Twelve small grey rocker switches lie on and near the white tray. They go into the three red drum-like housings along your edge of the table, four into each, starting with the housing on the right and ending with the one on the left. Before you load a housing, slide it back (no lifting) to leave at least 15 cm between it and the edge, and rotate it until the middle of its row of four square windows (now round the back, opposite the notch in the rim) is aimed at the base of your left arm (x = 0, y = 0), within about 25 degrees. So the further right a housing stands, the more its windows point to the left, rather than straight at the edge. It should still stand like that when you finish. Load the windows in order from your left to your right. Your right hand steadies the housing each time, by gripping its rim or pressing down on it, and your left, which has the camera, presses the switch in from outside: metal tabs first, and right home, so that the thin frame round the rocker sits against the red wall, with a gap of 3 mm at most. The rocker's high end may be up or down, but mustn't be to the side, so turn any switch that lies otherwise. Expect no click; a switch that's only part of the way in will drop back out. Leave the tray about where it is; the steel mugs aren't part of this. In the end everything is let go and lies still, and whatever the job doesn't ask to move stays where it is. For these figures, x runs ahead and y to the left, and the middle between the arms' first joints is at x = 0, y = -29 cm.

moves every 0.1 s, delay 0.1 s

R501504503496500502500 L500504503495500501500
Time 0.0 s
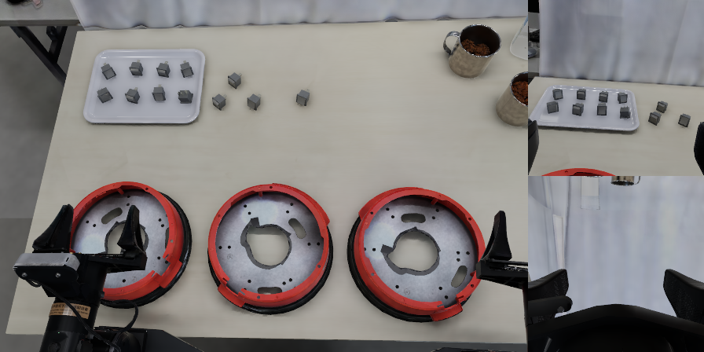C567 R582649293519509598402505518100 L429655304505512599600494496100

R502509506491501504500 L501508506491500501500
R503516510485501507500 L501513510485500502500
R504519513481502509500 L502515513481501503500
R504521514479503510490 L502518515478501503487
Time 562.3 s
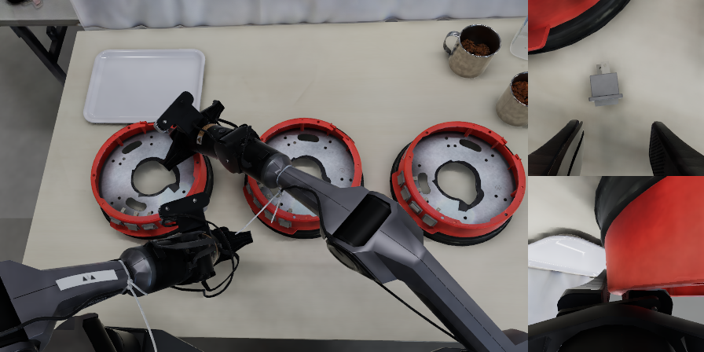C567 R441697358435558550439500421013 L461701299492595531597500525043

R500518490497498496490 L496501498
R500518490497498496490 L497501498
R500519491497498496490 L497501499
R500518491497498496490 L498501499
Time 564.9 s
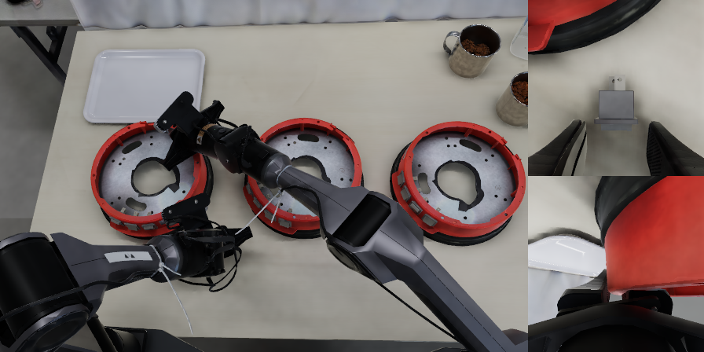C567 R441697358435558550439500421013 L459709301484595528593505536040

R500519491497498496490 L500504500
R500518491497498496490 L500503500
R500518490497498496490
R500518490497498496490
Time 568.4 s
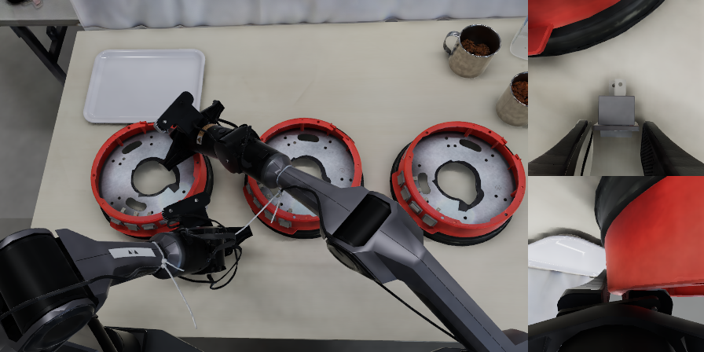C567 R441697358435558550439500421013 L459710302483595527593506536030

R500518490497498496490 L500500500500499500488
R500518491497498496490 L500500500500499500488
R500518490497498496490 L500500499500499500488
R500518490497498496490 L500500500500500500494
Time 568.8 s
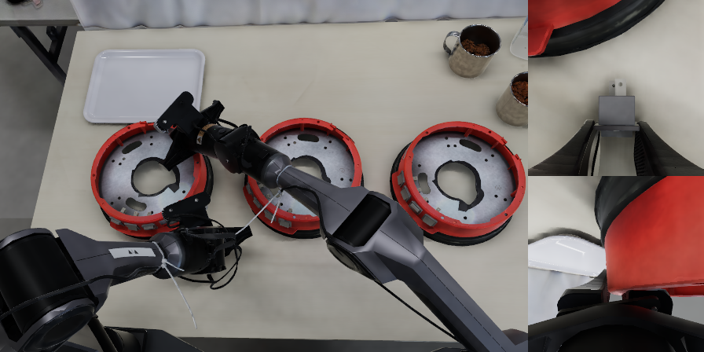C567 R441697358435558550439500421013 L459710302483595527593506536024

R500519491497498496490 L500500500500500500494
R500518491497498496490 L500496500500500500494
R500518490497498496490 L500491500500500500504
R500518490497498496490 L499481501500499499500
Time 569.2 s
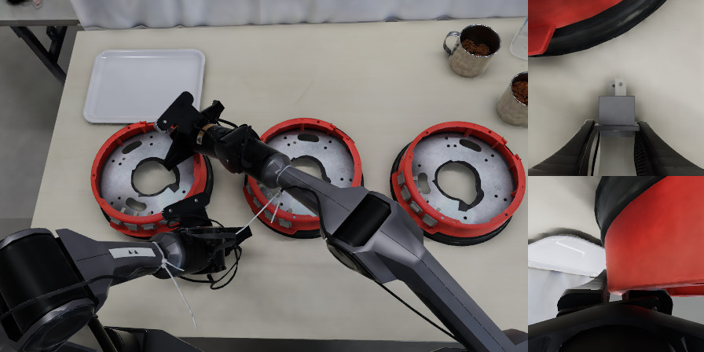C567 R441697358435558550439500421013 L458710302482595526593507537024

R500518491497498496490 L499472502
R500518490497498496490 L487461500500495497500
R500518490497498496490 L476455497498492495500
R500518491497498496490 L470467494497490494500
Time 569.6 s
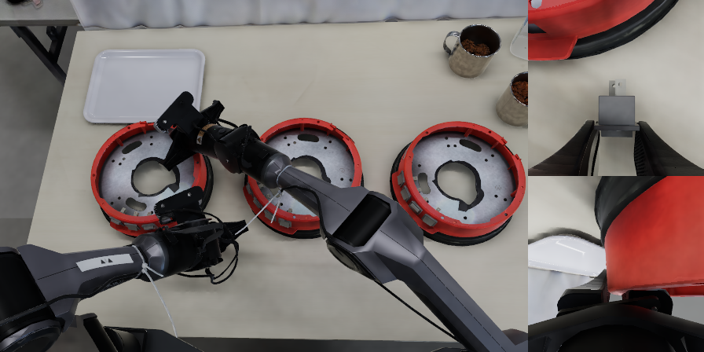C567 R441697358435558550439500421013 L455699302484595526591505541024

R500518491497498496490 L473482492497491494500
R500518490497498496490 L478493493498493495500
R500518490497498496490 L483497494499495496500
R500518491497498496490 L489502499499498498500
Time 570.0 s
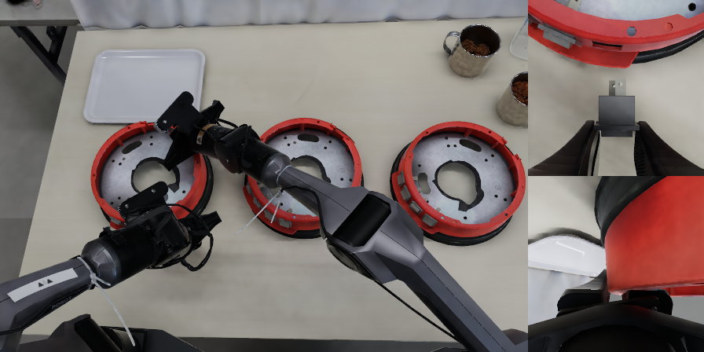C567 R441697358435558550439500421013 L448694299487597521586501551024

R500518491497498496490 L494506502
R500518490497498496490 L497507505
R500518491497498496490 L498509505
R500518491497498496490 L498509506
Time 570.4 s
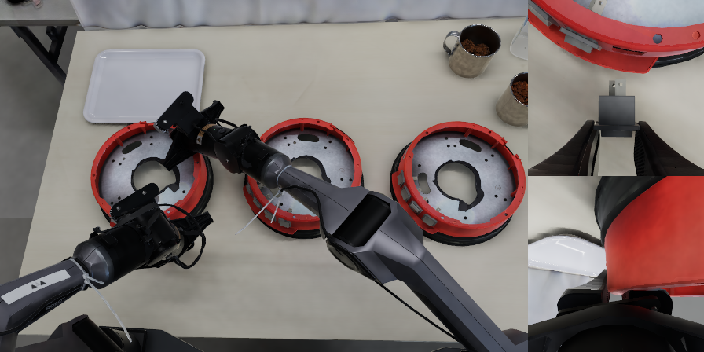C567 R441697358435558550439500421013 L446696299487597519585501552024

R500518491497498496490 L498507507
R500518491497498496490 L497504508
R500518490497498496490 L498502506
R500518490497498496490 L499501505
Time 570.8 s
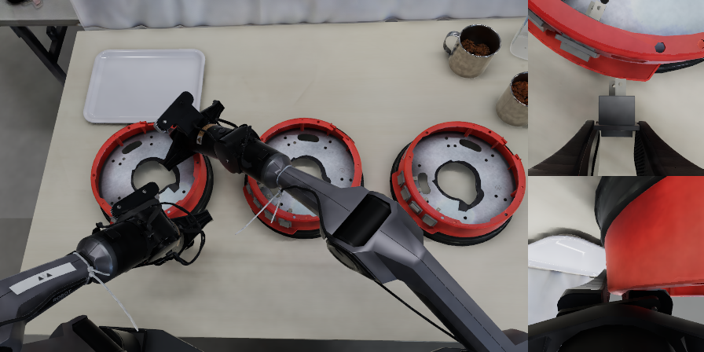C567 R441697358435558550439500421013 L445698300487597519585502552024

R500518491497498496490 L500500504
R500518490497498496490 L500500504
R500518490497498496490 L500500504
R500518490497498496490 L500500504
R500518490497498496490 L500500503
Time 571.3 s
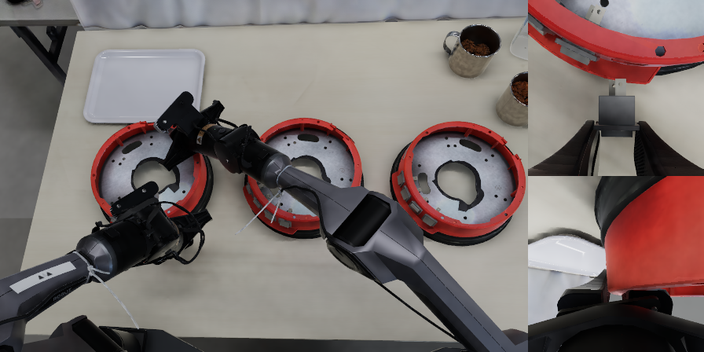C567 R441697358435558550439500421013 L445698301487597519586501552024

R500518491497498496490
R500518491497498496490
R500518491497498496490
R500518490497498496490
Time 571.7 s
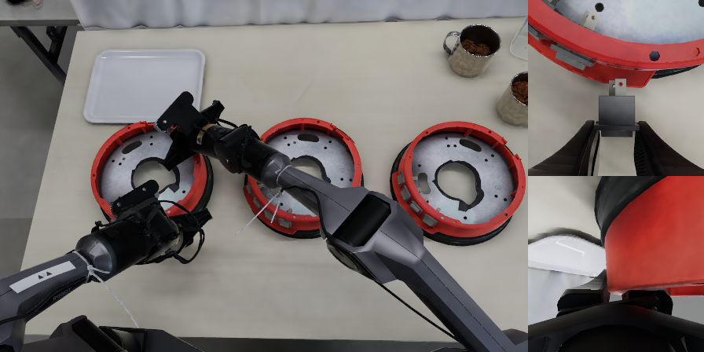C567 R441697358435558550439500421013 L445698301487597520586501551024

R500518490497498496490
R500518491497498496490
R500518491497498496490 L500501501500503504500
R500518490497498496490 L500501502500505509500
R500518490497498496490 L500500504500504508500
R500518491497498496490 L500498505500501505500
R500518491497498496490 L499498505
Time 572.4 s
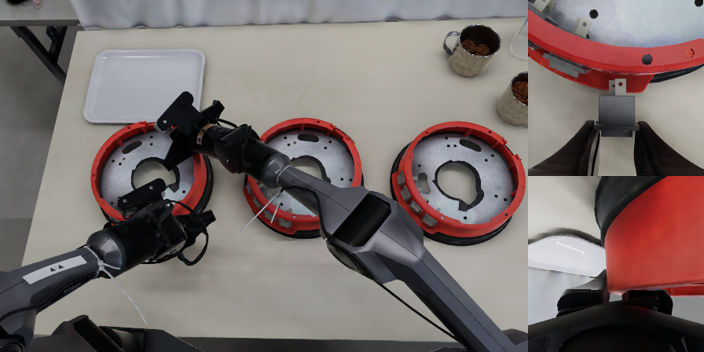C567 R441697358435558550439500421013 L445698303482596521588507546024

R500518490497498496490 L499498504
R500518490497498496490 L499498504
R500518491497498496490 L498498504
R500518491497498496490 L497499504
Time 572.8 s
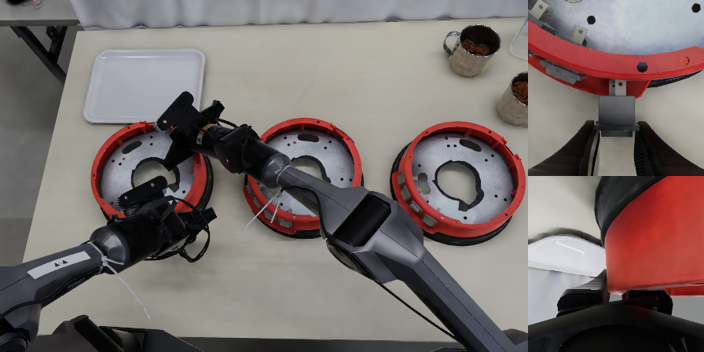C567 R441697358435558550439500421013 L445698303481596520588507547024

R500518490497498496490 L497500504
R500518490497498496490 L498500503
R500518490497498496490 L500499503
R500518491497498496490 L501499502
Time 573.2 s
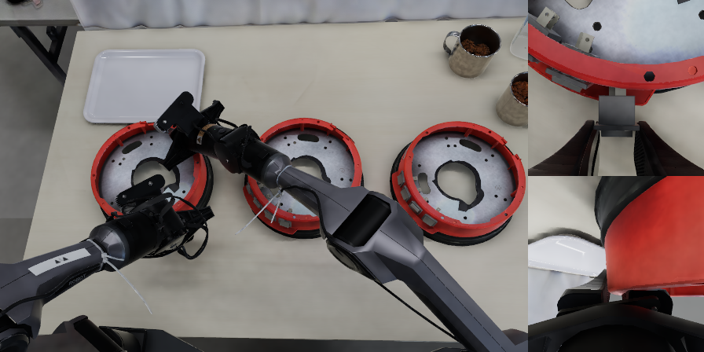C567 R441697358435558550439500421013 L443699304480596520588508547024

R500518491497498496490 L501499501
R500518490497498496490 L501499502
R500518490497498496490 L501498502
R500518491497498496490 L501499501
R500518491497498496490
R500518490497498496490
R500518490497498496490
R500518491497498496490
R500519491497498496490
R500518490497498496490
R500518490497498496490 L500500501501500498500
R500518491497498496490 L499500502
R500518491497498496490 L499500502
R500518490497498496490 L499500501
R500518490497498496490 L500498500
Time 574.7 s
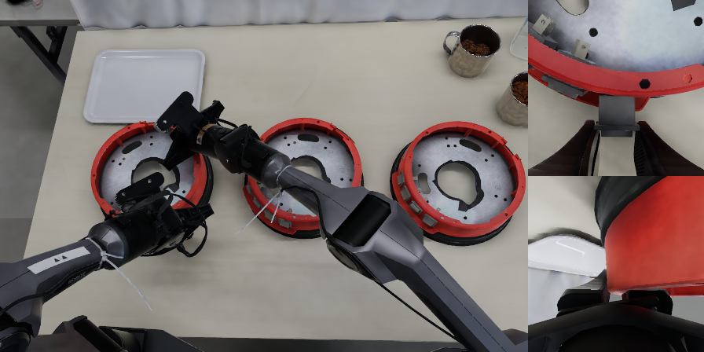C567 R441697358435558550439500421013 L444699305482596521588507547024

R500518491497498496490 L501497500
R500518490497498496490 L502496501
R500518490497498496490 L503495501
R500518491497498496490 L503495502
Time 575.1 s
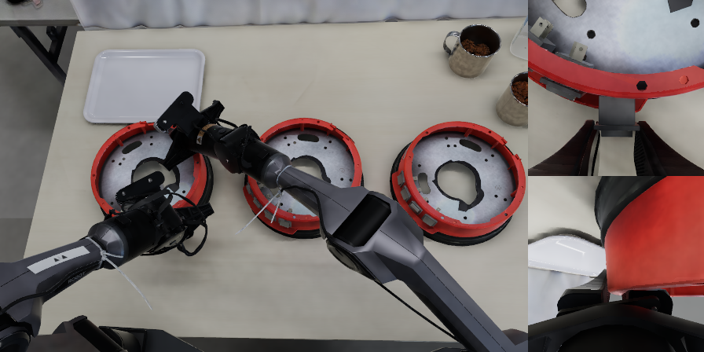C567 R441697358435558550439500421013 L444698305482596521588506547024

R500518491497498496490 L502495502
R500518491497498496490 L501496503
R500518490497498496490 L500497504
R500518491497498496490 L499498505
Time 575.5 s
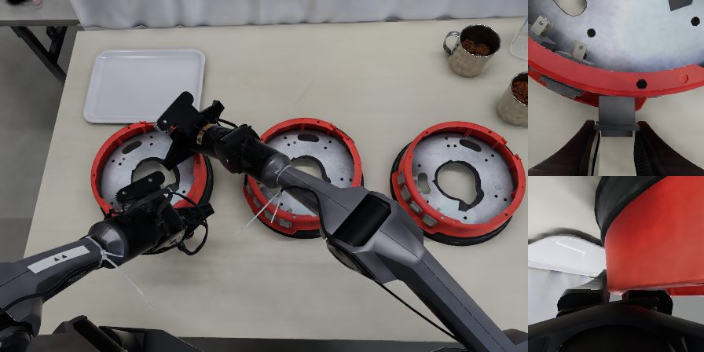C567 R441697358435558550439500421013 L444698305482596520588507547024

R500518490497498496490 L498499505
R500518490497498496490 L498499506
R500518490497498496490 L498500505
R500519491497498496490 L498501505505503501500
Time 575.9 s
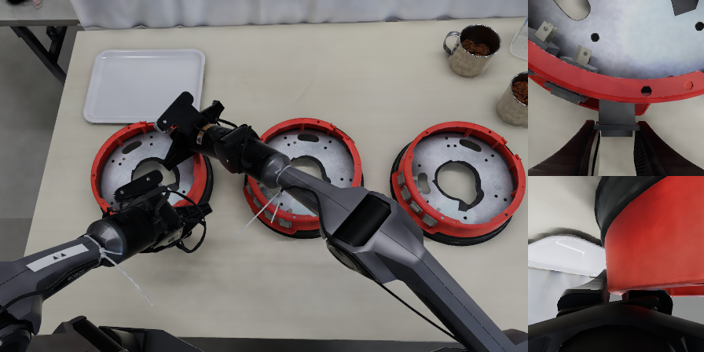C567 R441697358435558550439500421013 L443699306481596520588507547024

R500518491497498496490 L498502504509507503500
R501518491497498496490 L497502504510507504500
R500518491497498496490 L498501502510506504500
R500518491497498496490 L499500501507503502500
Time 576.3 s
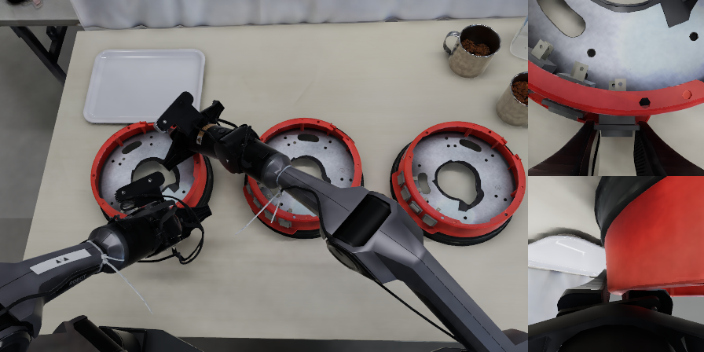C567 R441697358435558550439500421013 L442699308479593530591507541024

R501518491497498496490 L499500501505501501500
R501518491497498496490
R500519491497498496490
R501518491497498496490
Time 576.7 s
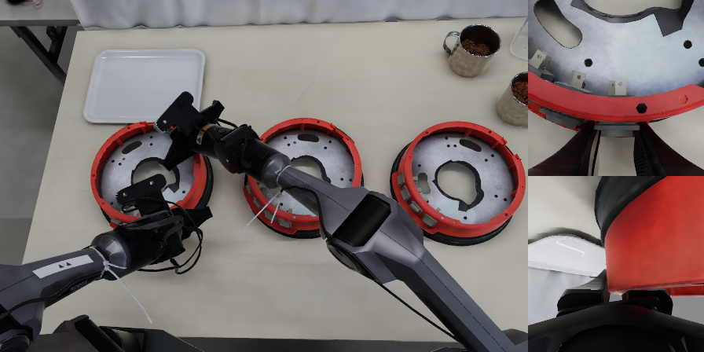C567 R441697358435558550439500421013 L442699309478592534591507541024

R501518491497498496490 L500500498
R501519491497498496490
R501518491497498496490
R501518491497498496490
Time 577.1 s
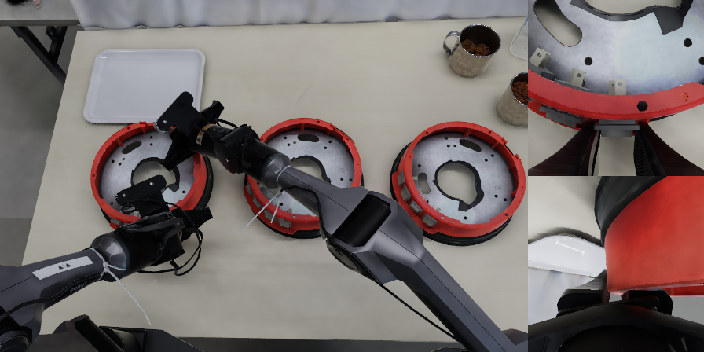C567 R441696358435558550439500421013 L442700308479592534591506540024

R501518491497498496490
R501518491497498496490
R501518491497498496490
R501519491497498496490
R501519491497498496490
R501519491497498496490
R501518491497498496490 L500500500500500500514
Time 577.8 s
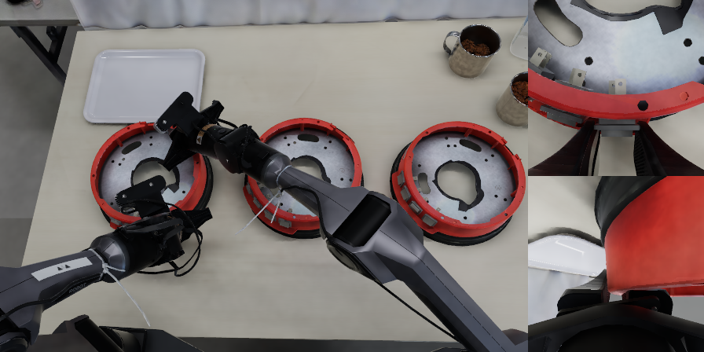C567 R441696358435558550439500421013 L442700308479592534591506540024

R501518491497498496490 L500500500500500500505
R501518491497498496490
R501519491497498495490
R501519491497498495490
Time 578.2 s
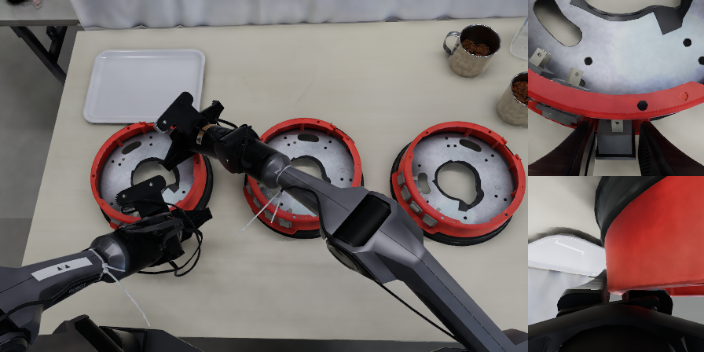C567 R441696358435558550439500421013 L442699308479592534591506540029

R501518491497498496490
R501518491497498496490
R501518491497498496490 L501500497
R501518491497498496490 L502500494
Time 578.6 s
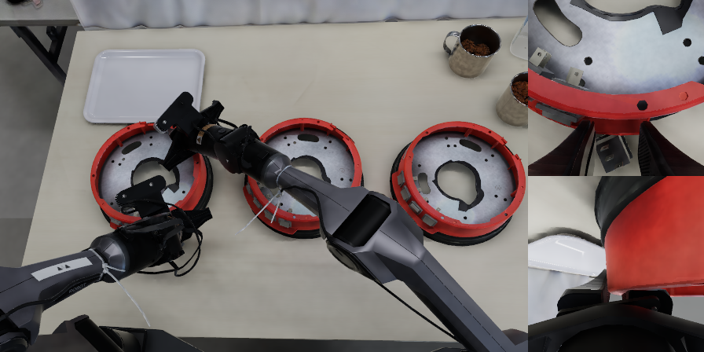C567 R441696358435558550439500421013 L442699308479592534591506540029

R501518491497498496490 L502501492503501496504
R501519491497498496490 L502503490506503493500
R501519491497498496490 L502502492505503494500
R501519491497498495490 L503501496503502496500
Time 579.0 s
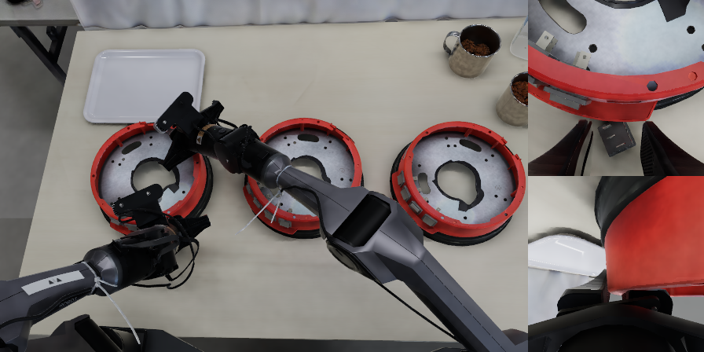C567 R441696358435558550439500421013 L442700305484591539592500538033

R501518491497498496490 L503500499502501498494
R501518491497498496490 L501500499501500500494
R501518491497498496490 L500500503500499500488
R501518491497498496490 L498500507500499500488
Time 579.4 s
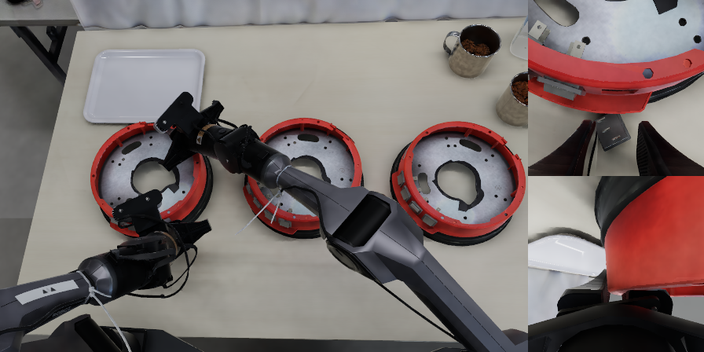C567 R441696358435558550439500421013 L443700304486590540593498537023

R501519491497498496490 L497500509500500500488
R501519491497498495490 L498500509500500500490
R501518491497498495490 L499500508500501501492
R501518491496498496490 L499500508
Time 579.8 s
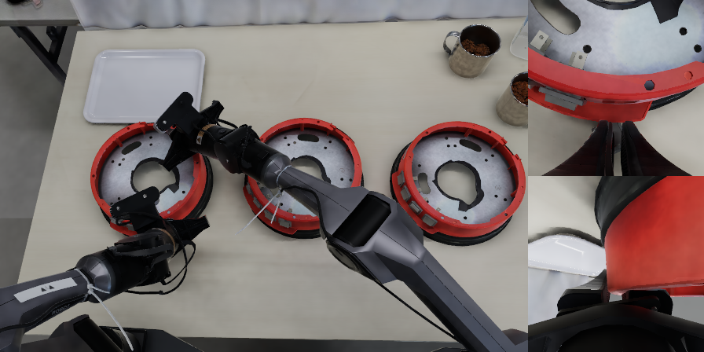C567 R441696358435558550439500421013 L442700306486590541592497538003

R501518491497498496490 L499501507
R501518491497498496490 L500501506
R501519491497498496490 L501501501
R501519491497498496490 L502501497
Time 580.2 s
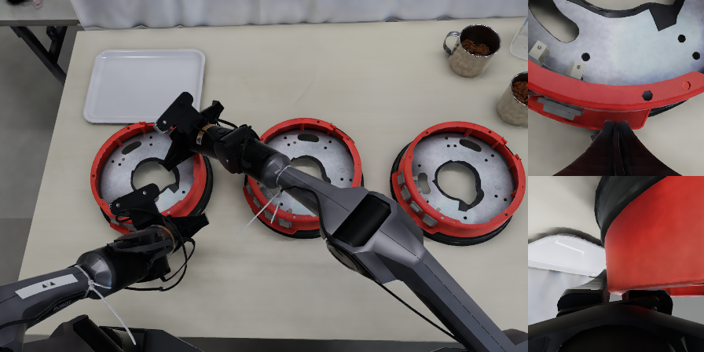C567 R441696358435558550439500421013 L442700307486590541592497538001

R501518491497498496490 L502501495
R501518491497498496490 L501501496
R501519491497498495490 L499501497
R501519491497498496490 L497501498
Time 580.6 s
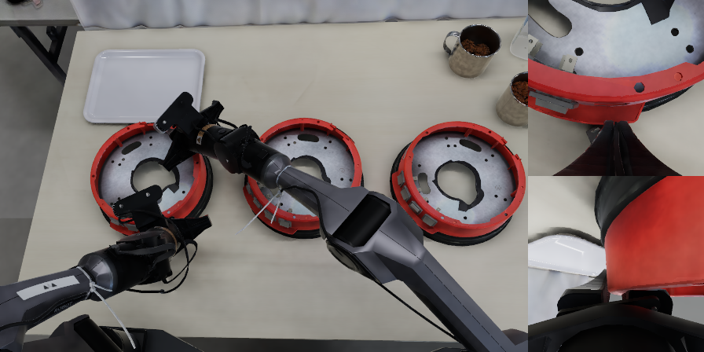C567 R441696358435558550439500421013 L443700306487590541593497537001

R501518491497498496490 L497501499
R501518491497498496490 L497501499
R501519491497498496490 L497500499
R501518491497498496490 L497500499
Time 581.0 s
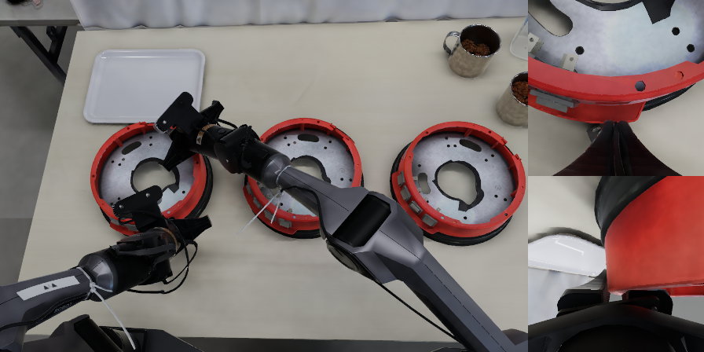C567 R441696358435558550439500421013 L443700306486590541593497537001

R501519491497498495490
R501519491497498495490
R501518491497498496490
R501518491497498496490
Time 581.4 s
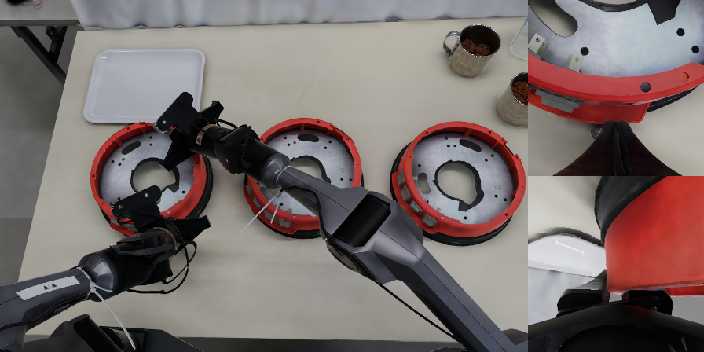C567 R441696358435558550439500421013 L442700306485590541593498538001

R501518491497498496490
R501519491497498496490
R501519491497498496490 L501500500500500500521
R501518491497498496490 L501500499500500500521
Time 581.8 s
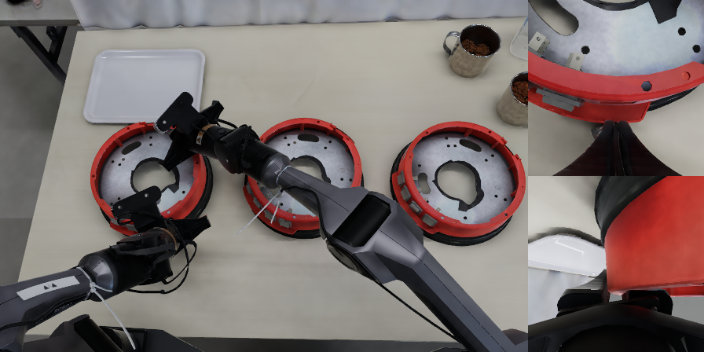C567 R440696358435558550439500421013 L442700306485590540592498538012

R501519491497498495490 L501500499500500500510
R501518491497498496490
R501518491497498496490 L502500496
R501518491497498496490 L503500494
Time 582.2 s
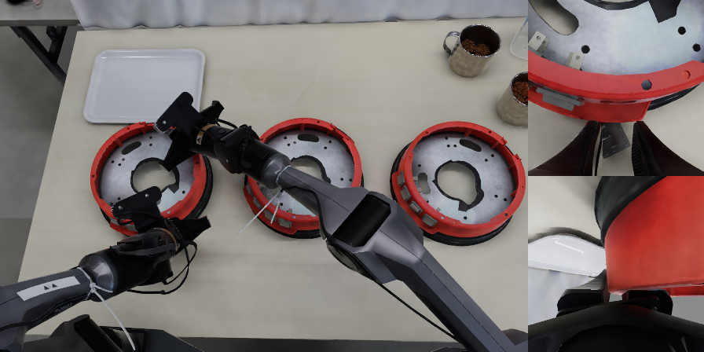C567 R440696358435558550439500421013 L443700306485590540593499537022

R501518491497498496490 L503500492
R501518492497498496490 L503500491
R501519492497498495490 L502497492500499499522
R501519491497498495490 L502494493500499499522
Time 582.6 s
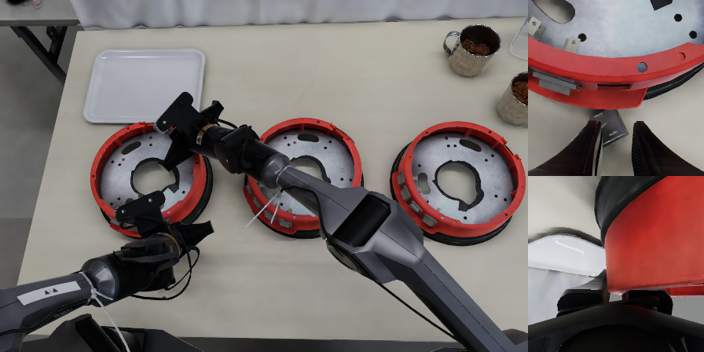C567 R440696358435558550439500421013 L444700303485590541593499537033

R501518491497498496490 L502492493500499499511
R501518491497498496490 L502491493
R501518491497498496490 L502490494
R501518491497498496490 L503490496
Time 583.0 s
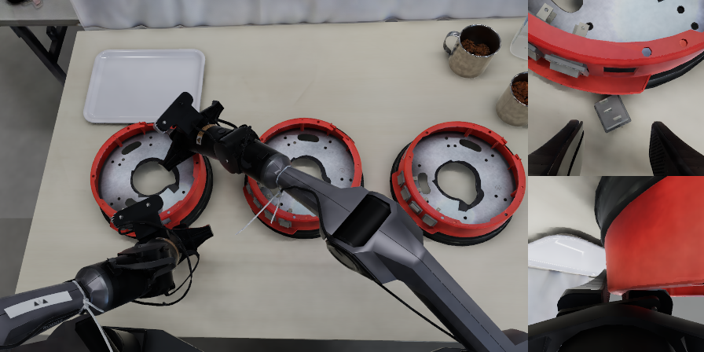C567 R440696358435558550439500421013 L444698301485590540592499538043

R501518491497498496490 L504492498
R501518491497498496490 L504495500
R502519492497498496490 L503497501
R502519492497498496490 L503497502
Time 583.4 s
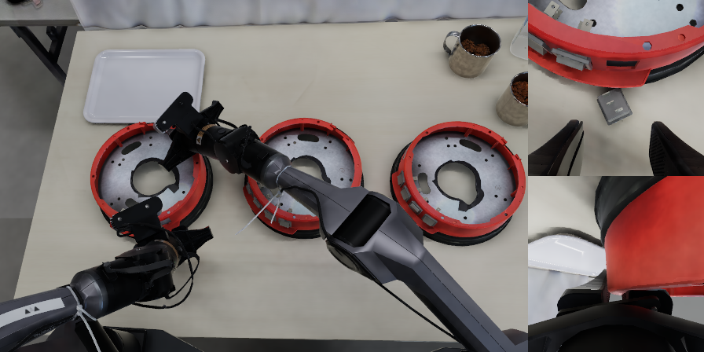C567 R440696358435558550439500420013 L444696300485591540592499539043

R502518492497498495490 L503497502
R502518492497498495490 L503497502
R502519492496499496490 L502498501
R502519491497498496490
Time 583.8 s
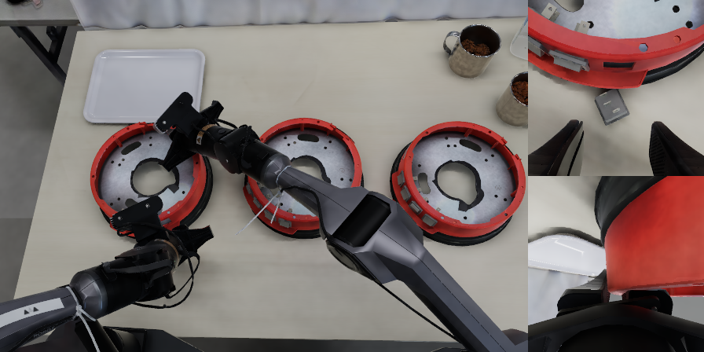C567 R440696358435558550439500420013 L445696300485590540592498538043

R502518492497498496490
R502519492497498496490
R502519492497498495490
R502519492497498495490
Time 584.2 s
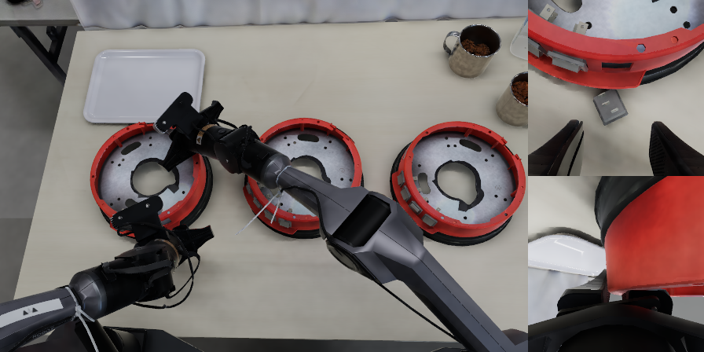C567 R440696358435557550440500420013 L445696300486590540592498538043

R502519492496499496490
R502518492497499496490 L501503501497494499494
R502518492497498496490 L501507501494487498494
R502519492497498496490 L500510501492482498490
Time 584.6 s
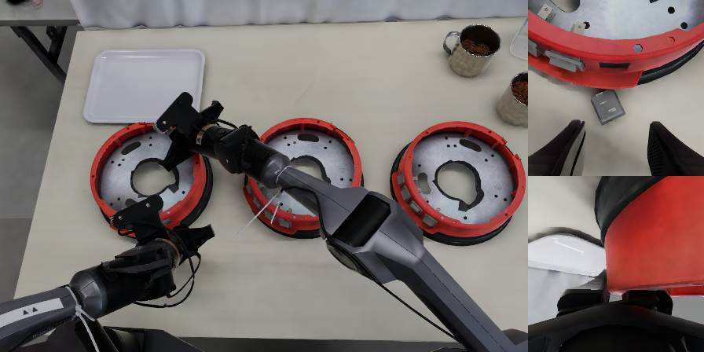C567 R440696358435558550439500420013 L446696301486591539591497542038

R502519492497498496490 L498513500490479498493
R502519492497498495490 L498513500490478498500
R502519492497498495490 L498513500490478497500
R502518492496499496490 L498513499491479497500
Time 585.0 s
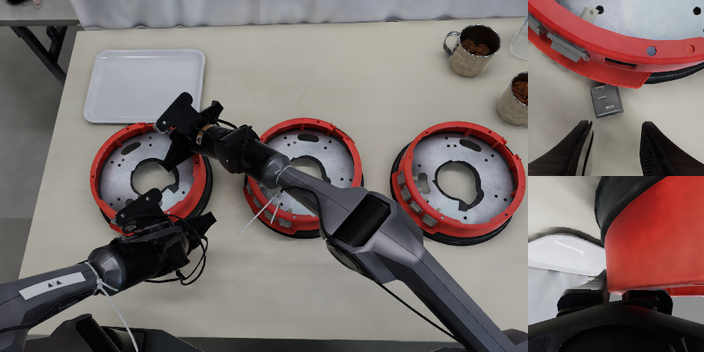C567 R440696358435557550440500420013 L446699301482595526579499561032

R502518492497499496490 L498512499491479497500
R502518492497499496490 L498510499493484499500
R502518492496498496490 L497510499495490500500
R502518492496498496490 L497511498497495501500
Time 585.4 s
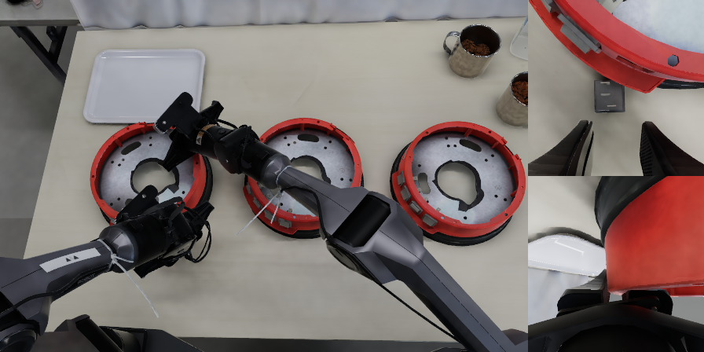C567 R440696358435558550439500420013 L447701301481597516568501573032

R502519492497498496490 L496511499499497501500
R502519492497498495490 L497509500
R502519492497498495490 L497507500
R502519492496499496490 L496506499
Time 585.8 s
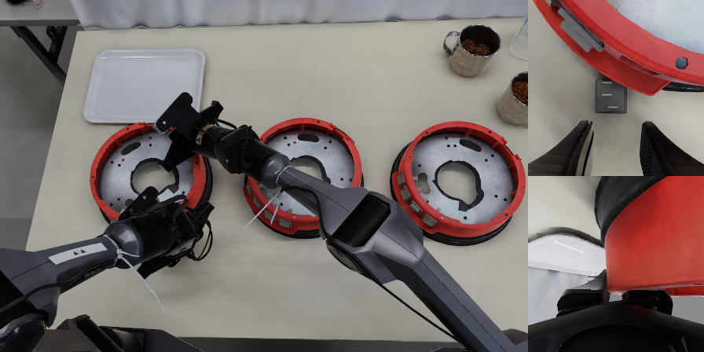C567 R440696358435557550440500420013 L447703301481597515567501574032

R502519492496499496490 L496505499
R502518492497499496490 L496505498
R502518492497498496490 L496505498
R502519492497498496490 L497504499
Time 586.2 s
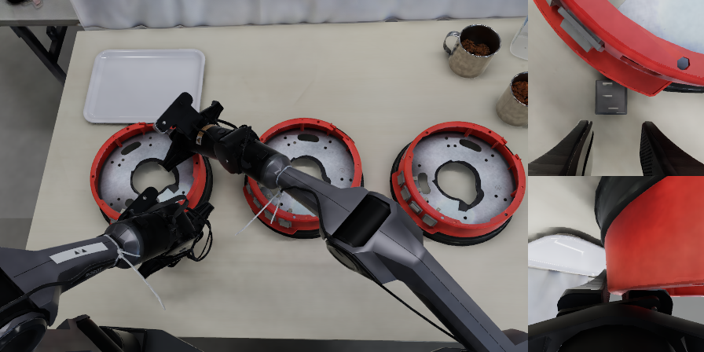C567 R440696358435558550439500420013 L446703301480597515567502575032

R502519492497498496490 L498503500
R502518492497498495490
R502519492497499495490
R502519492496499496490
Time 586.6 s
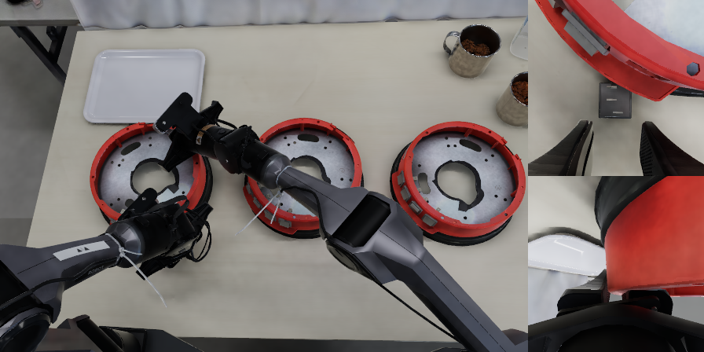C567 R440696358435558550439500420013 L446704301480597514566503575032

R502519492496498496490
R502518492497498496490
R502518492497498496490
R502518492497498496490
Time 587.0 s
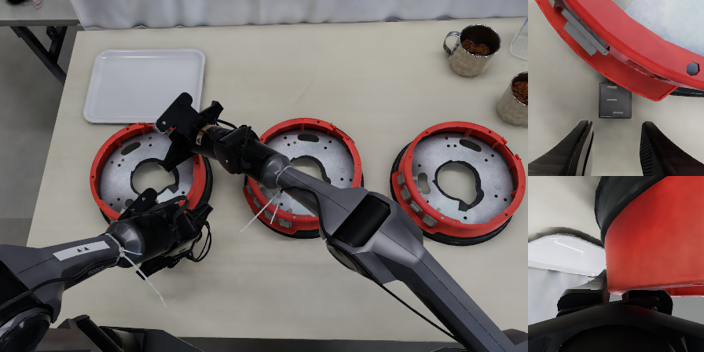C567 R440696358435558550440500420013 L446704301480597514566503575032

R502519492497498495490
R502519492497498495490 L499505501500499499500
R502518492497499496490 L498509501
R502519492496499496490 L497510501501499499500
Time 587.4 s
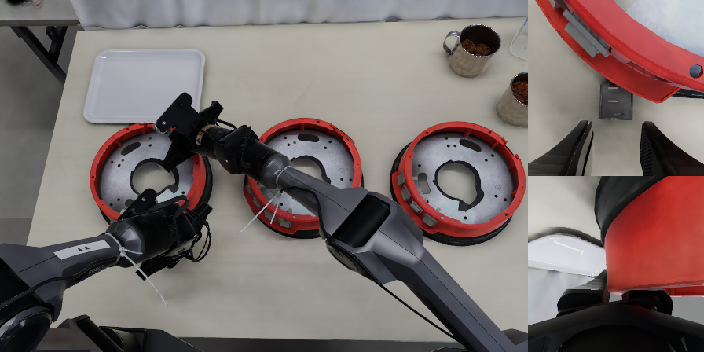C567 R440696358435557550440500420013 L445705301480597514566503575032

R502519492496499496490 L498509502
R502518492496498496490 L499508502
R502518492497498496490 L499507502
R502518492497498496490 L498506503
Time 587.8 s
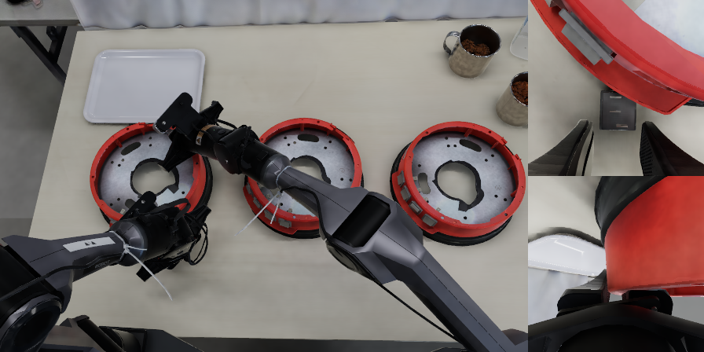C567 R440696358435557550440500420013 L445708301481597515565502576032

R502519492497498495490 L497504503
R503519493497499495490 L497502503
R503519492497499496490 L498501502
R502518492496499496490
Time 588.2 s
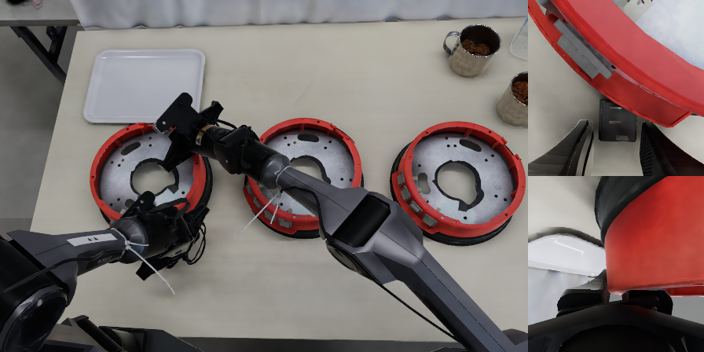C567 R440696358435558550439500420013 L444709302481597515565501576032

R502519492496498496490
R502518492497498496490
R502518492497498495490
R502518493497498495490
